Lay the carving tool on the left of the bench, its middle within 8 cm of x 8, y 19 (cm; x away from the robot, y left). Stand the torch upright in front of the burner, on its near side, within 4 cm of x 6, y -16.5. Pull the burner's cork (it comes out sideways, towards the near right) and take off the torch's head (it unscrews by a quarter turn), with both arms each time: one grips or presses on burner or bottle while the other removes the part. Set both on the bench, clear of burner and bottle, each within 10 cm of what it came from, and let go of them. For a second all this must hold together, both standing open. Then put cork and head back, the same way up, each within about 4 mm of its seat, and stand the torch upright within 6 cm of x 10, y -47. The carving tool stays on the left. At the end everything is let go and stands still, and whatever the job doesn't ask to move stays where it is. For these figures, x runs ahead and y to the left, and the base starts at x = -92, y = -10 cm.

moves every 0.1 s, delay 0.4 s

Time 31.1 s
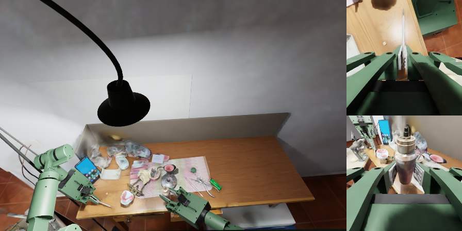C544 R488696324432550553562500579036e614639244 L403720322528596491472500404005e413635263 E500545

R499519500e496500504
R500521497500499500500e496500504
R500521496500498499500e496500503
R501519496e496500503
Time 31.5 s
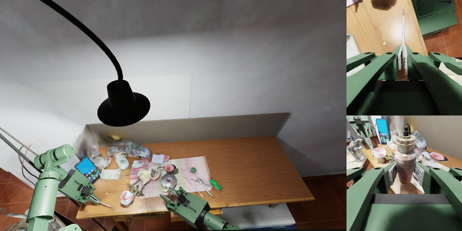C544 R488700326433549555563500577036e613639245 L403720322528596491472500404005e413635263 E500545

R500512497499499499500e498500502
R500505499e499500501
hold
hold
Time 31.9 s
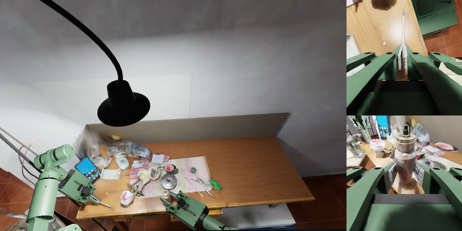C544 R488709324432549554562500578036e611639246 L403720322528596491472500404005e413635263 E500545

hold
hold
R500504500 L500502500
R500507500 L500504500
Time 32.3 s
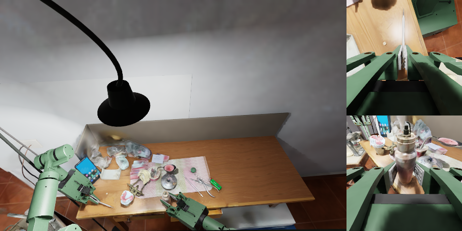C544 R488710324432550553562500579036e611639246 L403720322528596491472500404005e413635263 E500545

R501507500 L500505500
R500506500 L500505500
R500503500 L500502500500500500518
L500500500500500500518
L500500500500500500515
hold
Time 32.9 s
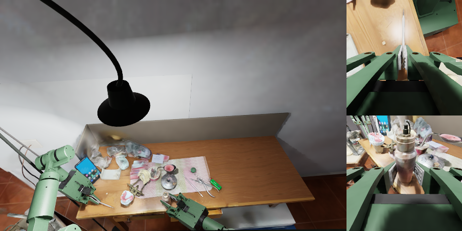C544 R488713324432550553562500579036e610639247 L403722322528596491472500404005e413635263 E500545

hold
hold
hold
L500494500500500500507
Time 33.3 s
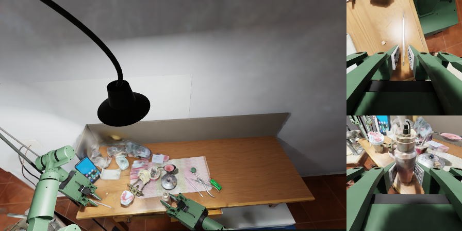C544 R488713324432550553562500579036e610639247 L403722322528596491472500404021e413635263 E500545

L500488500500500500507
L500489501500500500506
L500490501500499500509
L500490501500499500508
L500490501500500500506
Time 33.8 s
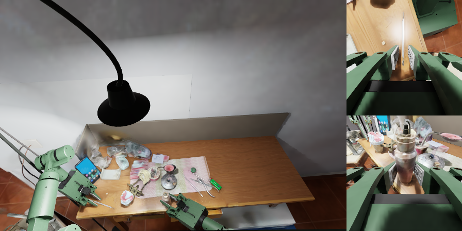C544 R488713324432550553562500579036e610639247 L403719322528596491472500404025e413635263 E500545

L500491500
L500495500
L500495501501500500509
L500493501501500500509
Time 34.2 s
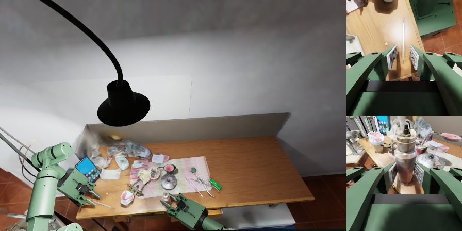C544 R488713324432550553562500579036e610639247 L403715322528595491472499404032e414635264 E500545

L501493500500500500507
L501494500
L500495501
L500495501
